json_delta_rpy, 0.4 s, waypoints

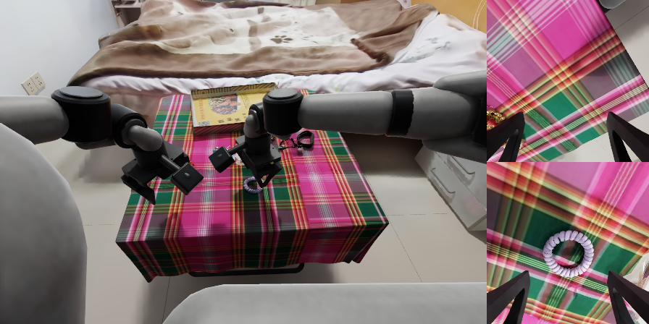R 465 25 43, -1 -1 -100, 89 45 -1, 68. L 395 230 75, 0 0 -100, -82 57 0, 71. Base. Camera 65 62 489, 70 -1 -71, -1 -100 0

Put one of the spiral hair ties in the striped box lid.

{"right": {"position": {"x": -0.6, "y": 2.2, "z": -35.3}, "rotation": {"roll": 0.4, "pitch": 0.0, "yaw": 0.5}, "grip": 0.77}, "left": {"position": {"x": 0.1, "y": -0.2, "z": 0.0}, "rotation": {"roll": -0.1, "pitch": 0.0, "yaw": -0.1}, "grip": 0.80}, "base": {"forward": 0.0, "left": 0.0, "turn_left": -0.1}}
